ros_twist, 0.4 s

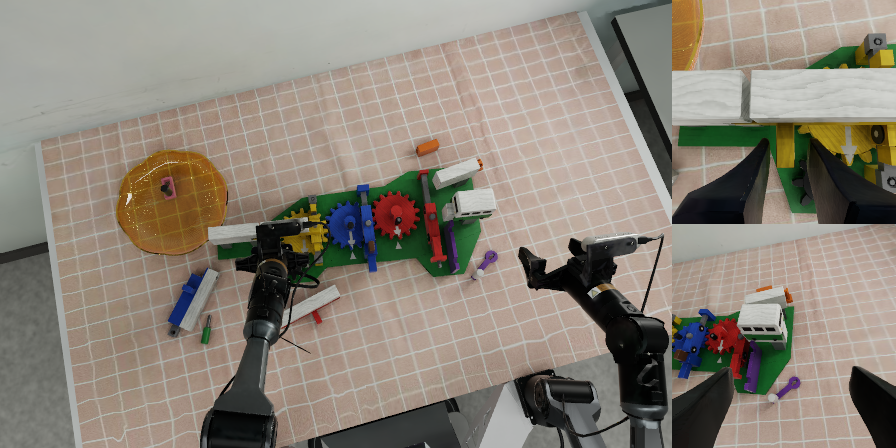R 254 -317 259, 73 3 -68, -8 -99 -13, 89. L 431 156 72, 50 -7 -86, -17 -98 -2, 28. Camera 167 97 1180, 25 -7 -97, -27 -96 0

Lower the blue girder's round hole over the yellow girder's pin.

right_twist: {linear: {x: 0.000, y: 0.000, z: 0.000}, angular: {x: 0.00, y: 0.00, z: 0.00}}
right_gripper: {position: 0.090}
left_twist: {linear: {x: -0.029, y: 0.004, z: 0.055}, angular: {x: 0.01, y: 0.01, z: -0.01}}
left_gripper: {position: 0.029}
